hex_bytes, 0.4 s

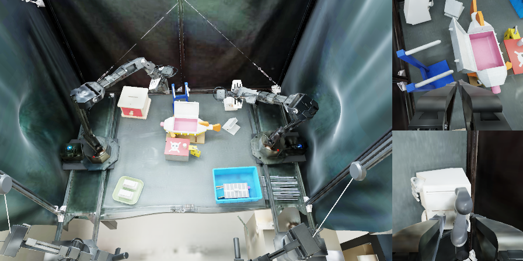R 237 1197 984, -3 81 59, -3 -59 81, 30. L -138 1109 934, 55 82 -15, -24 -1 -97, 0. Camera 1340, 1 85 53, 100 -1 0

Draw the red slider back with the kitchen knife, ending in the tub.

7F07FF7837F77F0803FFF92379196F7F17107F9FFF
